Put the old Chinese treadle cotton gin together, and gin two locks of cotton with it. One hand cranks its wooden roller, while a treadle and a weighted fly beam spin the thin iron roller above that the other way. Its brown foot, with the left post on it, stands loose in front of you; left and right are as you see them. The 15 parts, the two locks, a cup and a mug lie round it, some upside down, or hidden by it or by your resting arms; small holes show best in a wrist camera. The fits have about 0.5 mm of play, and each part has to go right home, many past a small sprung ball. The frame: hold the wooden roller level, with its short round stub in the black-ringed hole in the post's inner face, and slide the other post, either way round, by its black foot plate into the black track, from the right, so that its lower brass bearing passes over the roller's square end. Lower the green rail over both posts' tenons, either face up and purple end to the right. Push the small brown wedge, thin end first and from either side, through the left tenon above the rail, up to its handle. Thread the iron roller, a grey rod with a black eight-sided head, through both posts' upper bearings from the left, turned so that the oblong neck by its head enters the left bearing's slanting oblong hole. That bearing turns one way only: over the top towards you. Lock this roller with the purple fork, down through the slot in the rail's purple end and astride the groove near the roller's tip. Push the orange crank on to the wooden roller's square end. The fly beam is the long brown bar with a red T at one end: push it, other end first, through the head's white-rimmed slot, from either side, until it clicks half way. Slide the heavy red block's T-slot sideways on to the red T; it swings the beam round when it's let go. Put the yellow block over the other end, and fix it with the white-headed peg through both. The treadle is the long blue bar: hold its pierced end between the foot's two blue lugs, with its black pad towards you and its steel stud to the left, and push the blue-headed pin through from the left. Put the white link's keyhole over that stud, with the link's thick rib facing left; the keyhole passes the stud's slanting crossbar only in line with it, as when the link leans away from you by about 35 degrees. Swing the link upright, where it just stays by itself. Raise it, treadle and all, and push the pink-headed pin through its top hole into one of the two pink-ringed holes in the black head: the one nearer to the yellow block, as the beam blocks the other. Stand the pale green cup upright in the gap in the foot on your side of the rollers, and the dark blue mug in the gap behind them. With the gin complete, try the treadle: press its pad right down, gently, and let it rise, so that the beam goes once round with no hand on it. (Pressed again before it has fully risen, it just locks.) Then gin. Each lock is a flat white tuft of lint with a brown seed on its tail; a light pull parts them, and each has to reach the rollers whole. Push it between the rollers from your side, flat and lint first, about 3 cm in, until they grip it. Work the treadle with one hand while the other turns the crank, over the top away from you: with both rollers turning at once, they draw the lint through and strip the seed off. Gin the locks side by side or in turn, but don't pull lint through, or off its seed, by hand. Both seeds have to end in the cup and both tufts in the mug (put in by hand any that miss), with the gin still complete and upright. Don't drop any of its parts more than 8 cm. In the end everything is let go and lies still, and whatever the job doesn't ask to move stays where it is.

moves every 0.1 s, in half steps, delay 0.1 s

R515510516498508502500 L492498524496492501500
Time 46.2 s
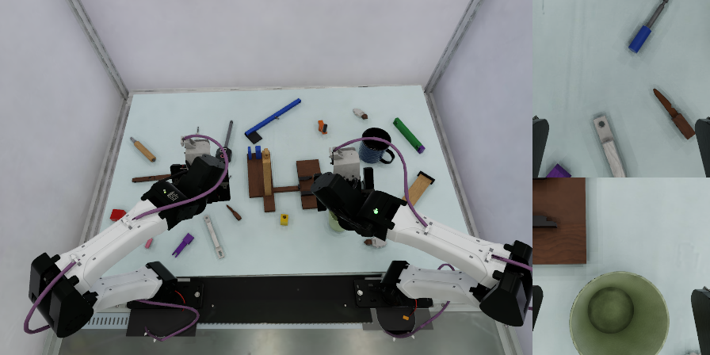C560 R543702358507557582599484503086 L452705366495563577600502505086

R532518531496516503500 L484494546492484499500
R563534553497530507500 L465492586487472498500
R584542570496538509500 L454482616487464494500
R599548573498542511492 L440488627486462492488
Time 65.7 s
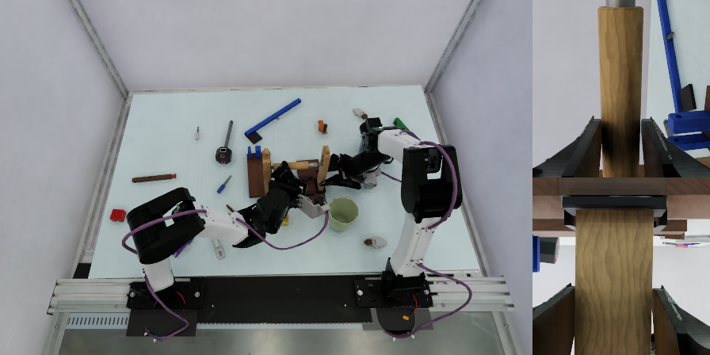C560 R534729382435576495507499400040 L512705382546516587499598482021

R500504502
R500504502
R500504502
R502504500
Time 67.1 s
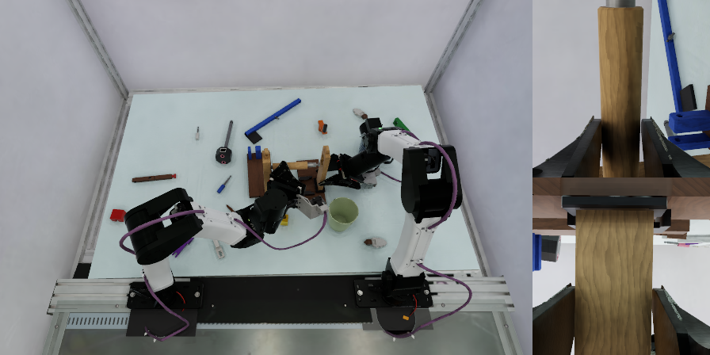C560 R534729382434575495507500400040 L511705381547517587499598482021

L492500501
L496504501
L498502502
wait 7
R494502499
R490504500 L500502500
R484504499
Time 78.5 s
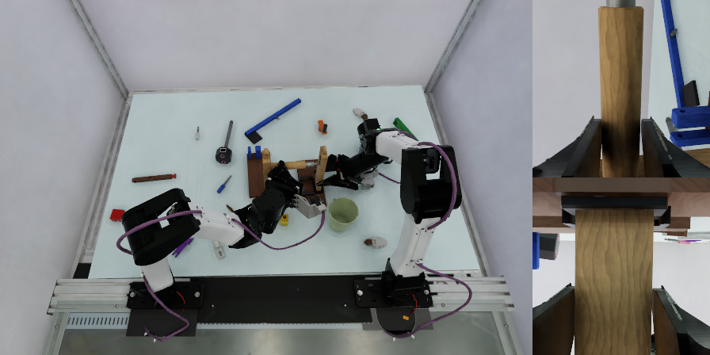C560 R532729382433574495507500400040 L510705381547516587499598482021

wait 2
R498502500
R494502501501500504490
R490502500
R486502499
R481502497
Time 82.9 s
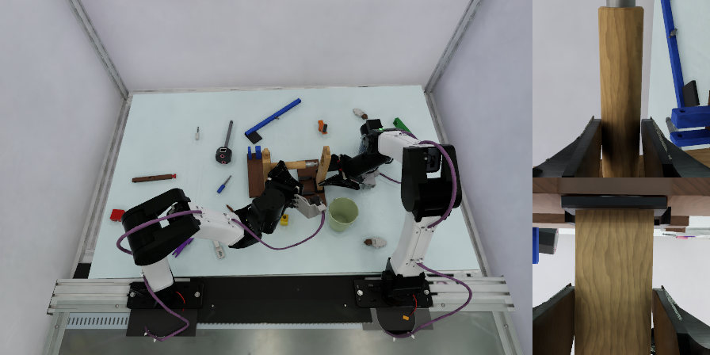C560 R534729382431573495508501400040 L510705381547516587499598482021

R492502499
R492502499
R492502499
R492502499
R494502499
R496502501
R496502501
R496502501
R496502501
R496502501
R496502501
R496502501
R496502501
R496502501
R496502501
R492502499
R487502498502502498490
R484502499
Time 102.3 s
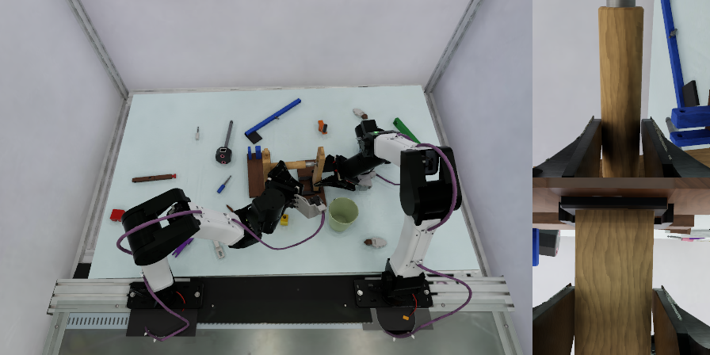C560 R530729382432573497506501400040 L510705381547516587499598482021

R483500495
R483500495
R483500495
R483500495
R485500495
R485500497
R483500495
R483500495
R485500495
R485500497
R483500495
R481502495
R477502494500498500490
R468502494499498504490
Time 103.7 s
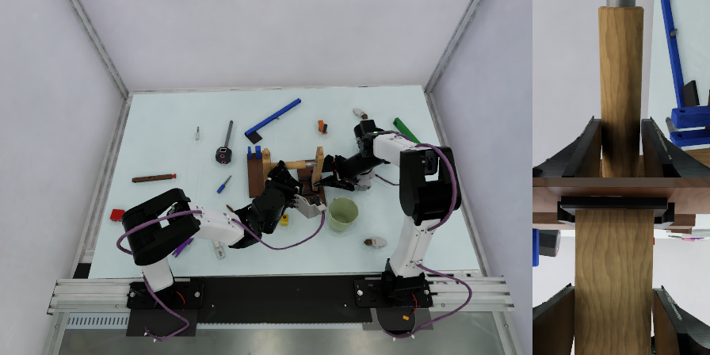C560 R530729382432573497505501400040 L510705381547516587499598482021

R458500494499496508490
R460500493499496508490
R460500493499498508490
R462502493497498507490
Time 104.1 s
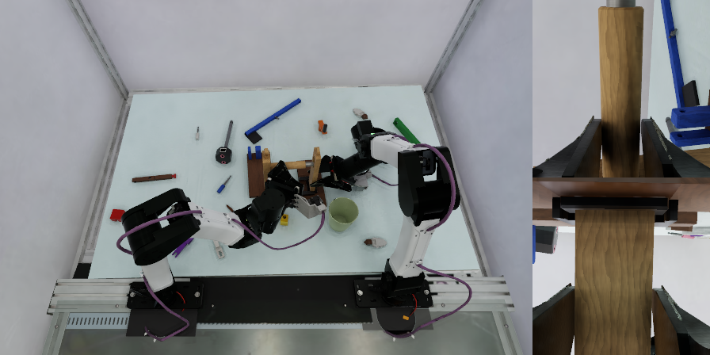C560 R527729381431572497506501400040 L510705381547516587499598482021

R460502493497498507490
R458498492497496507490
R458496492498496509490
R460494491498496509490
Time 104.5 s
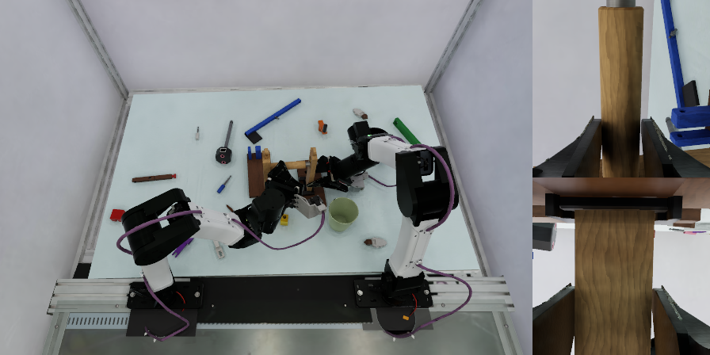C560 R525729381430571497506501400040 L510705381547516587500598482021

R464494490498496509490
R466494490498496509490
R470496491497496507490
R472496491497496507490
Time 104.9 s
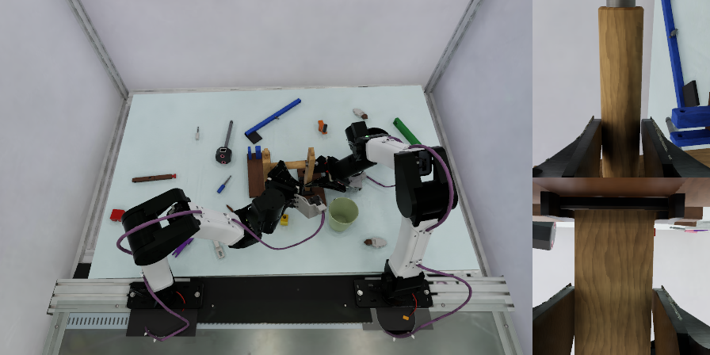C560 R524729381429571497506501400040 L510705381547516587500598482021

R472496489497496507490
R472494489497496507490
R472496489497496507490
R472496489497494507490
R472496489497494507490
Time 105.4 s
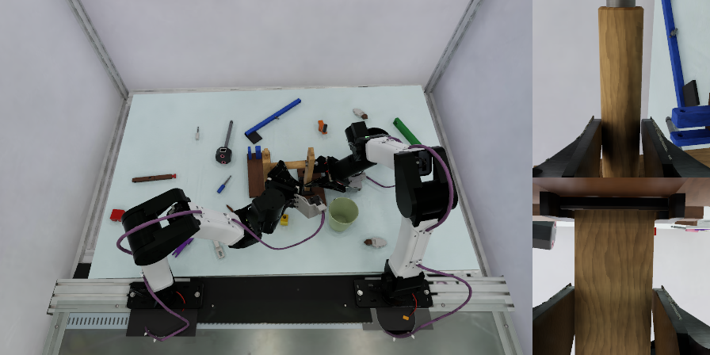C560 R523729381429570497505501400040 L510705382547516587500598482021

R472494491497494507490
R472494491499494506490
R472494491499494506490
R472494491499494506490
R472494491499494506490
R476494492499496506490
R480494493501498506490
R476492492499498506490
R472490491499496508490
R472490491499496506490
R472490491499496506490
R472490491499496506490
R472490489499496506490
R472490489499496506490
R472490489499496506490
R472490491499496506490
R472490489499496506490
R472490489499496506490
R472490489499496506490
R472490489499496506490
R472490489499496506490
R472490489499496506490
R476496490500494500490
R480500491501494492490
R480500493500494498490
R481498495500494502490
R479498494500496500490
R479498494500500500490
R476498492501500496490
R476498492501500492490
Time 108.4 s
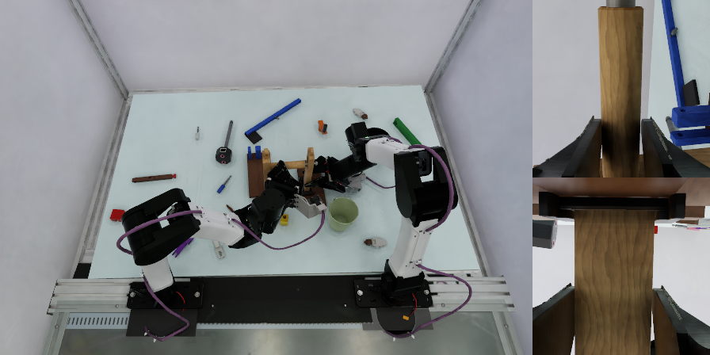C560 R523729381428570497505501400040 L510705382546516587500598482021

R476498492500498490490
R474498493500496488490
R477498494500492490490
R477498494500490490490
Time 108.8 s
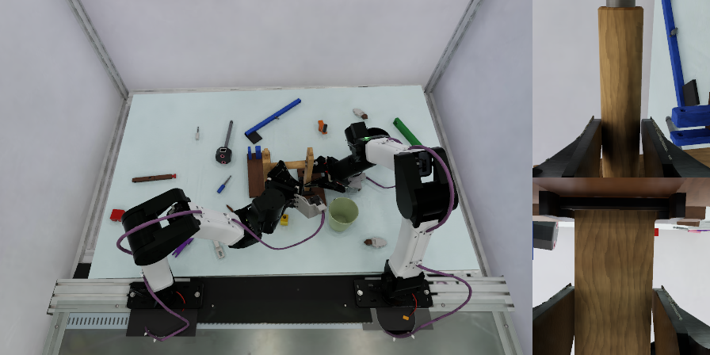C560 R523729381430571498504501400040 L510705382546516587500598482021

R479498494501488494490
R480498493500486498490
R480498493501486504490
R482498493501488508490
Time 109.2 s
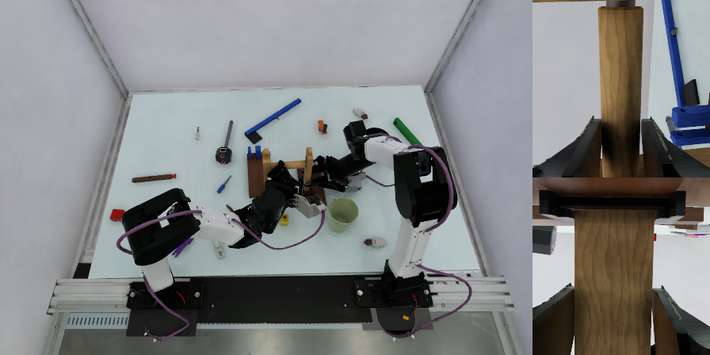C560 R523729381431572496506501400040 L510705382546516587500598482021

R478496492501492506490
R474494491501496504490
R468492492
R464490490501496506490
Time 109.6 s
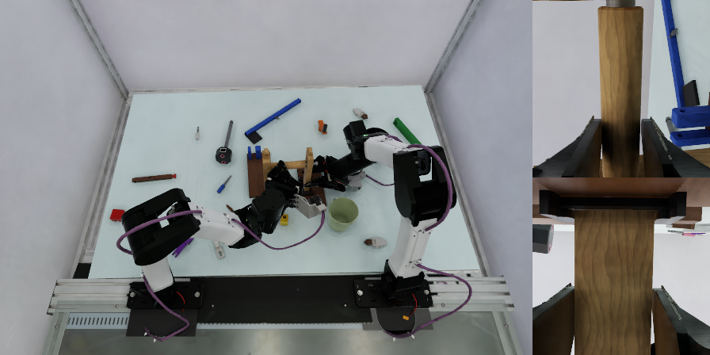C560 R523729381430572496507501400040 L510705382547516587500598482021

R466490490501496506490
R468490490501496506490
R472492491501496504490
R472492489501496504490
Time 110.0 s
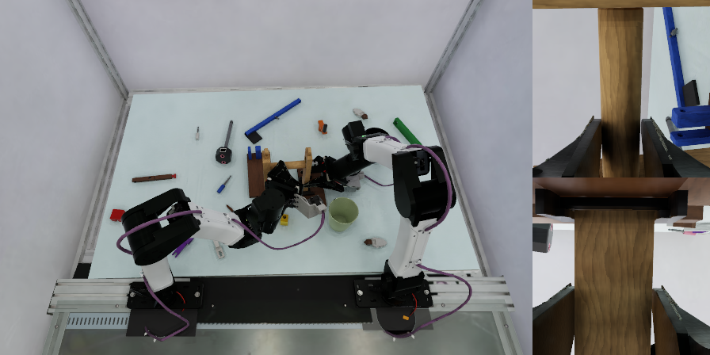C560 R522729381430571496506501400040 L510705382547516587500598482021

R472492489501494504490
R472492489501494504490
R472492489501494504490
R472490489501496504490
R472490489501496504490
R472492489501496504490
R472490489501494504490
R472492489501494504490
R472492489501494504490
R478496490500496502490
R482500491500496498490
R482500491 L500502500500500500516
R482500491 L500502500500500500516
R482500491 L500502500500500500515
R482500491 L500496502
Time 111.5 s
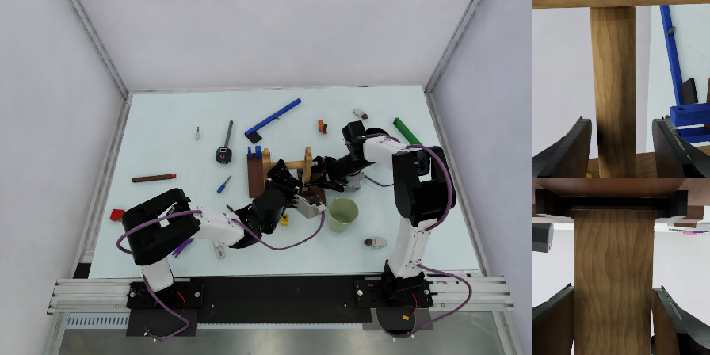C560 R522729381430571496506501400040 L509706381546518587498598481035

R482500491 L502492502
R482500491 L502492502
R480500491 L502492502
R480500491 L503490481
R480500491 L503486461
R484500493 L499484449
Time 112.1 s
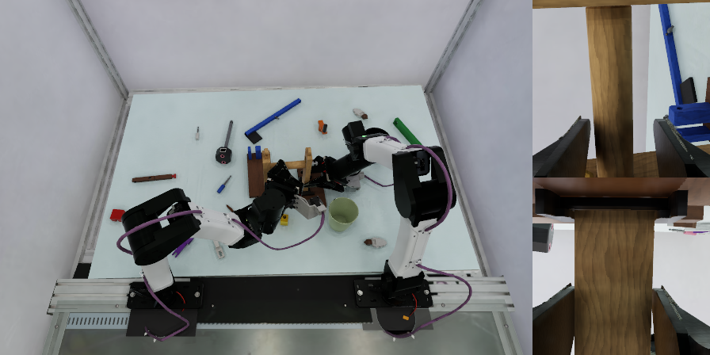C560 R522729381430571496506501400040 L510706381546518587497598481036

R487502496500498498490 L498478443
R487502494500498498516 L491480461501496494500
R487502494500498498516 L485478483501492494500
R487502494500498498516 L482482499499490494500
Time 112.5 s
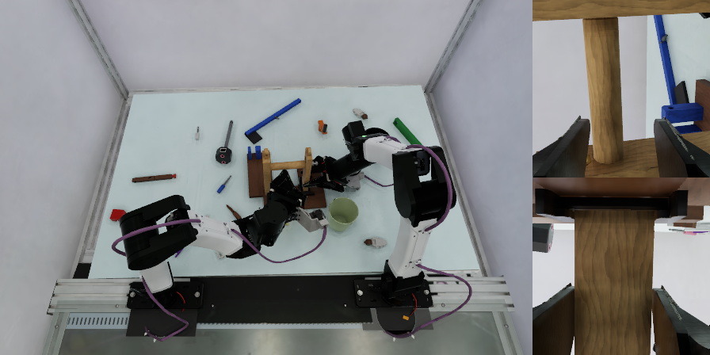C560 R522730381431573496506500400046 L512706373550517585496598482037

R484486501 L484484501499492496500
R483472509504500509500 L484484501499492496500
R483470509504500509500 L486482501501494494500
R483470509504500509500 L488484500501494494500
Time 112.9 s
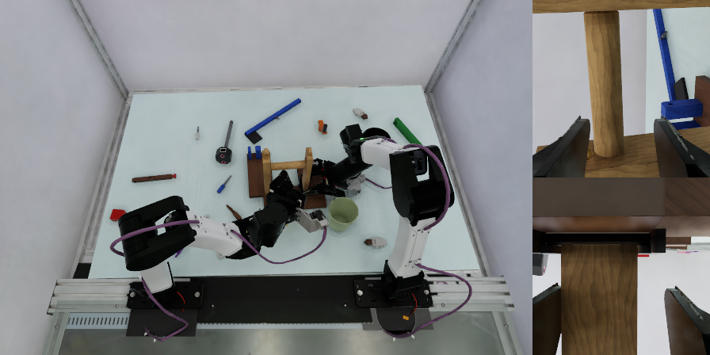C560 R523733379435575494507499400055 L511705373548517586497598482037

R506462511504500509500 L492490501
R528454511504500509500
R553450513505500507500
R573450511505500505500
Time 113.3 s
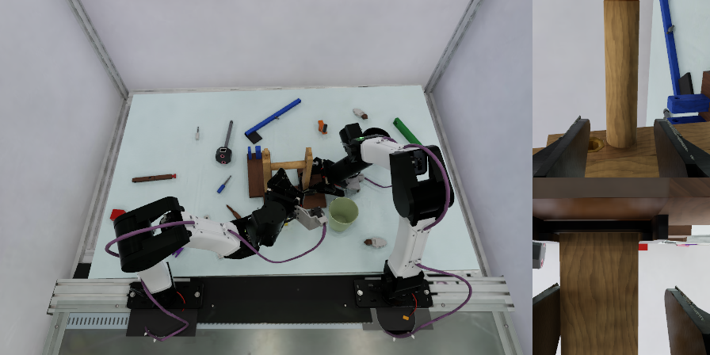C560 R524731380433574494508498400055 L510703373547516587500598482037

R586446504504500501500
R587440496506500501500
R600432477510500498500
R613426465515500495500
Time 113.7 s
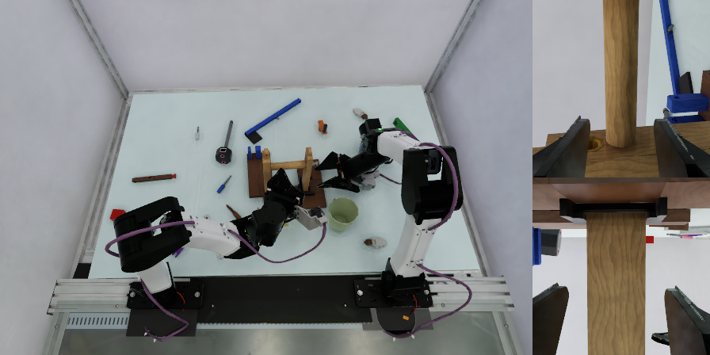C560 R536726381432574496505499400055 L510703373547516587500598482037

R622426465526496489500
R624434467538492483500
R610452480545486477500
R601464494548482473500
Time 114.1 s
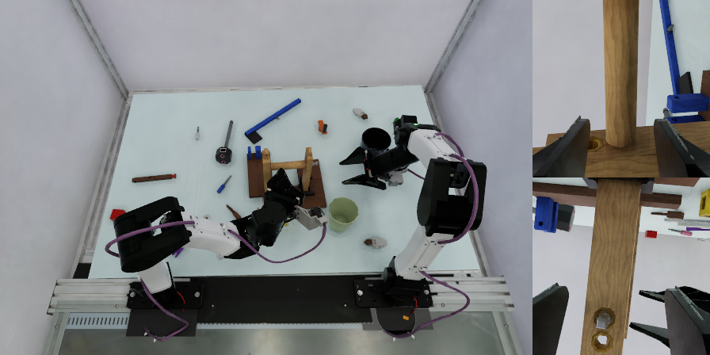C560 R554715379435576509504515401055 L510703373547516587500598482037

R591474509549478470500
R589474520551478468500
R589474530553476466500
R590474534553476466500
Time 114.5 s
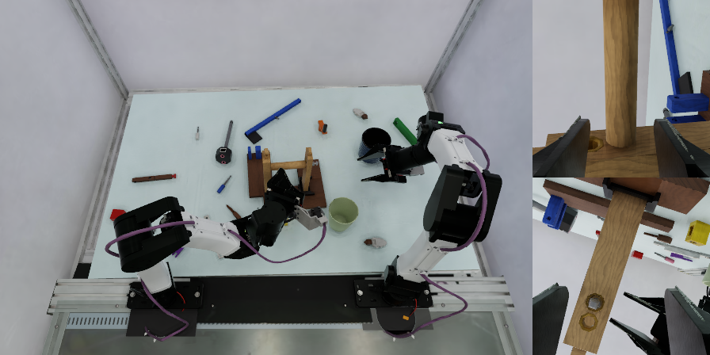C560 R565712381442579520514534407055 L510703373547516587500598482037

R591472540554474462500
R592474546554474460500
R592480548551472458500
R593484552549472458500
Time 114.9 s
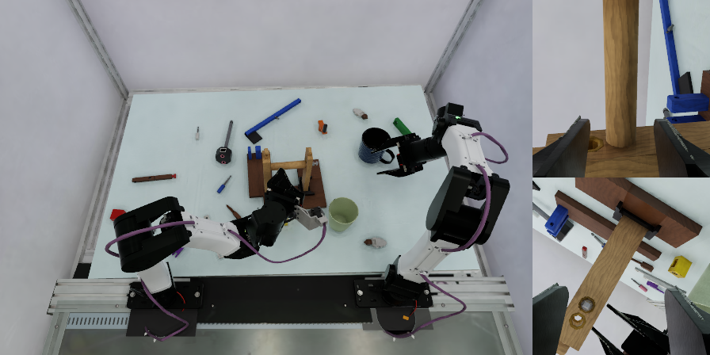C560 R574708385449580530528549417055 L510703373547516587500598482037

R591490554547470457500
R592498558543470455500
R593502560540468454500
R593500562538466454500
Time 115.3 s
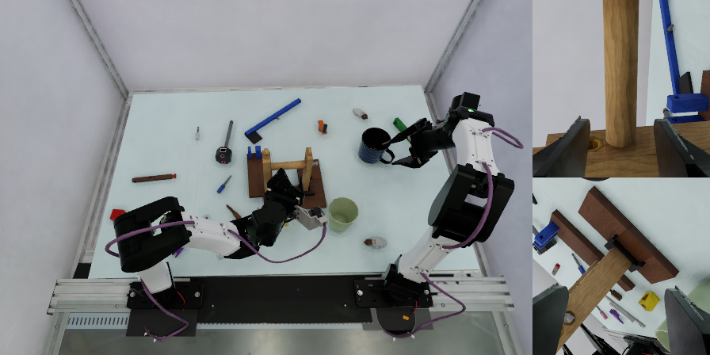C560 R584706392457581541549559435055 L510703373547516587500598482037

R591500564538466452500
R591502564536464453500
R587506563536464451500
R585506566534462451500
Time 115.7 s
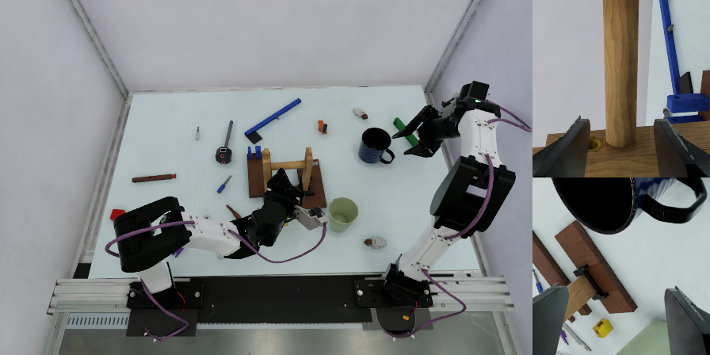C560 R593706400463581547568557455055 L510703373547516587500598482037

R582510568532462451500
R578510571532460451500
R574516572530460452500
R570518572528458452500
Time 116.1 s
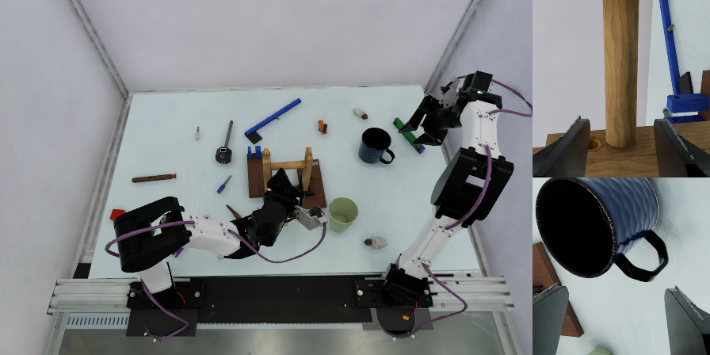C560 R600708408468581550584548476055 L510703373547516587500598482037

R564520573526456452500
R557522577526454452500
R548528574524454453500
R540532574522452453500
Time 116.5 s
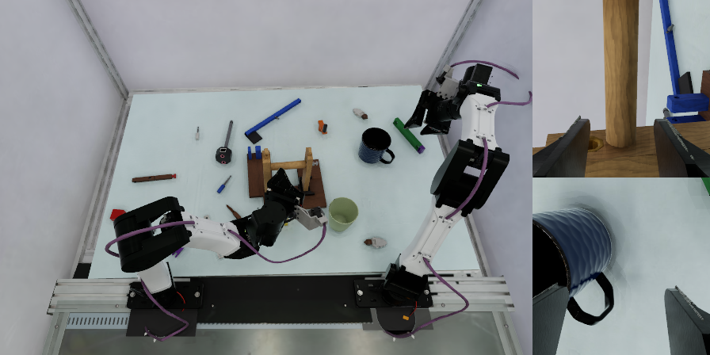C560 R606712417471581551593537495055 L510703373547516587500598482037

R532536575520452454500
R528538576520452456500
R526526554516466465500
R527512534512478475500
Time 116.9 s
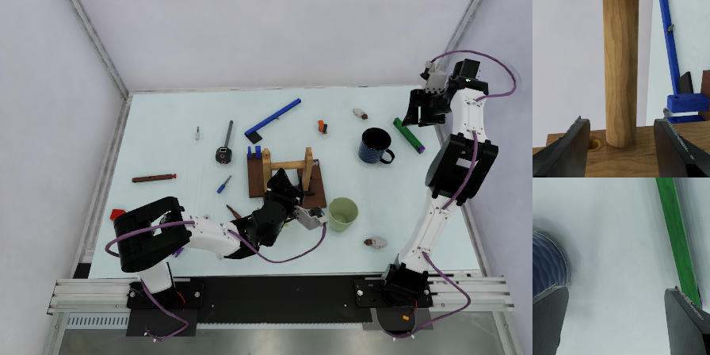C560 R607719427472582550596519522055 L510703373547516587500598482037

R528498521511490482500
R528490519510496486500
R523494516508498488500
R523494514508500490500
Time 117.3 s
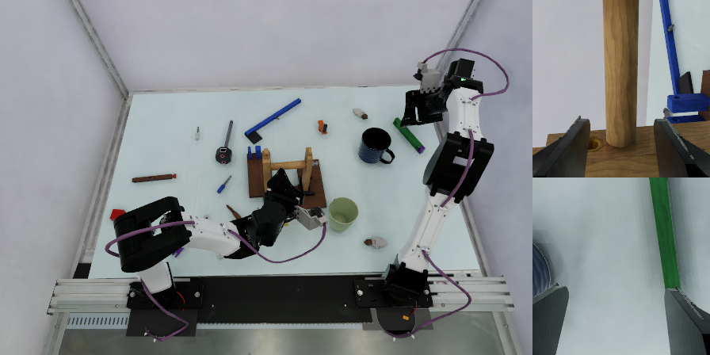C560 R607719428473582550595515526055 L510703373547516587500598482037

R521496512507500493500
R516498511505500495500
R512498508
R509500504
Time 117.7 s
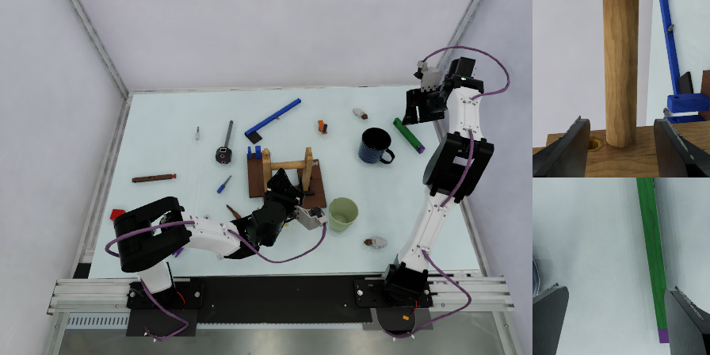C560 R609719429475582552595511528055 L510703373547516587500598482037

R506502501
R504504499
R504504497
R504502497
